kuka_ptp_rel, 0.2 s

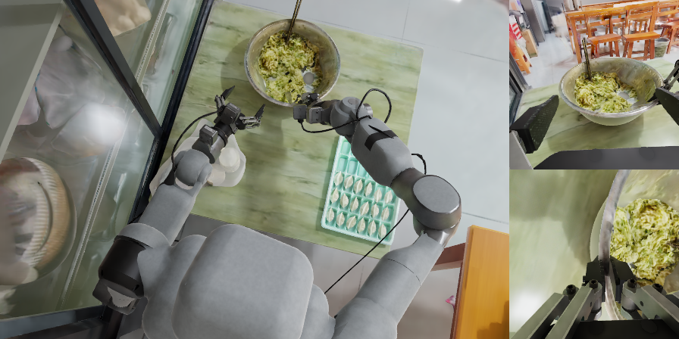R joints 16 73 -83 62 17 -2 -27, 630 72 107, 34 48 -81, 73 41 55, 10. L joints 77 -77 -29 -114 -11 21 4, 539 208 238, 95 -14 -28, -15 -99 -1, 100. Camera 45 3 1438, 24 8 -97, 39 -92 2

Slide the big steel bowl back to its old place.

R: PTP_REL {A1 -0.76, A2 -5.42, A3 1.01, A4 10.92, A5 -2.08, A6 -7.07, A7 2.69}
R: GRIP(0.0)
